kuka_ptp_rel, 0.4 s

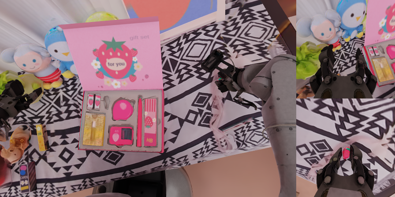R joints -59 -44 64 -71 -51 -45 51, 460 -347 31, 26 34 -90, 78 -63 -1, 23. L joints 64 -3 -27 -129 11 31 4, 381 299 188, 79 -16 -59, -21 -98 0, 65. Camera 246 -201 705, 20 17 -96, 5 -99 -16

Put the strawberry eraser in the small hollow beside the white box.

R: PTP_REL {A1 -10.92, A2 6.07, A3 5.08, A4 -25.79, A5 10.68, A6 22.36, A7 10.22}
R: GRIP(0.0)
L: GRIP(66.1)
